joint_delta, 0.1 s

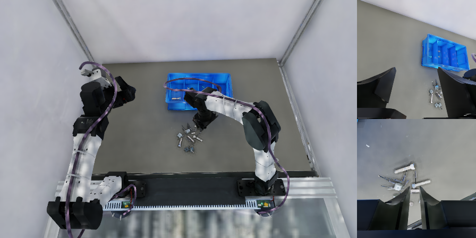R joints 41 114 88 -65 11 91, 279 -58 61, 10 -14 -99, -76 -65 2, 18. L joints -2 56 59 -25 7 -23, 332 267 300, 92 -14 -37, 2 -92 39, 84. Camera -149 21 952, 47 3 -88, -1 -100 -4

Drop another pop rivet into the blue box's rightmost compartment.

R499503503499502497501
